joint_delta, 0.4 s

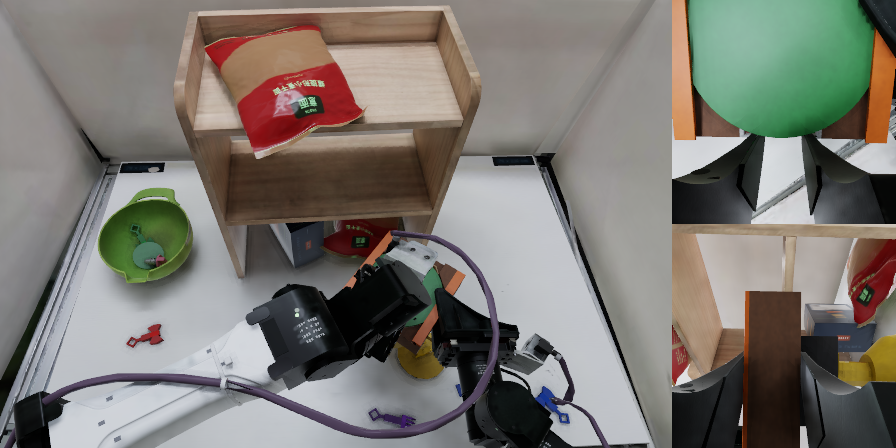R joints 46 41 15 25 47 90, 266 -166 230, 100 0 -1, -1 -1 -100, 40. L joints -64 99 101 -54 -17 -22, 229 -61 237, 54 -39 -75, -58 -81 1, 30. Camera 0 11 831, 56 -2 -83, -1 -100 2

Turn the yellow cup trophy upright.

R497509507501485501460 L446417428487453475541
